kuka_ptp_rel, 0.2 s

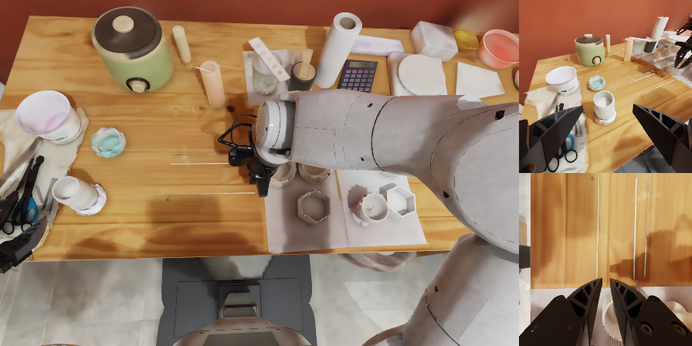R joints -134 84 115 -105 96 15 32, 369 -37 79, -1 21 -98, 100 3 -1, 13. L joints 130 -63 -167 -129 -16 49 -83, 257 405 192, 75 -32 -58, -41 -91 -2, 90. Camera 146 1 721, 34 -7 -94, -3 -100 7

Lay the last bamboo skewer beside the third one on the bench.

R: PTP_REL {A1 1.06, A2 -4.51, A3 -5.99, A4 2.03, A5 -7.11, A6 -5.10, A7 5.18}
R: GRIP(13.1)
